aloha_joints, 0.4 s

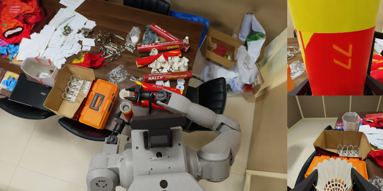R joints -24 -37 54 123 -41 -24 14, 403 135 467, 21 96 -20, 97 -22 -5, 47. L joints -42 13 -3 -113 8 -17 21, 343 152 249, 87 -49 -4, -49 -87 0, 67. Camera 42 51 1575, 30 -1 -95, -6 -100 -1
[-0.726, 0.231, -0.052, -1.973, 0.131, -0.301, 0.372, 0.75, -0.411, -0.653, 0.951, 2.141, -0.723, -0.424, 0.243, 0.52]

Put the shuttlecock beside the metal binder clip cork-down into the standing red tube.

[-0.726, 0.231, -0.052, -1.973, 0.131, -0.301, 0.372, 0.67, -0.300, -0.659, 1.008, 2.151, -0.679, -0.279, 0.245, 0.51]
